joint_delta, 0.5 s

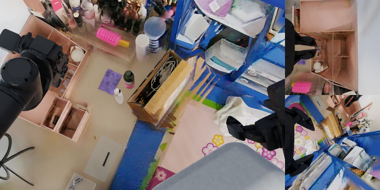R joints 30 -45 -24 -158 -122 63 -76, 260 -222 235, 53 10 -84, 16 -99 -2, 92. L joints -70 43 -88 -83 161 -4 73, 504 228 90, 4 5 -100, 77 -64 0, 9. Camera 160 71 1138, 22 -6 -97, -26 -97 0

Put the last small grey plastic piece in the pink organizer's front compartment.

L522469488557489515462491
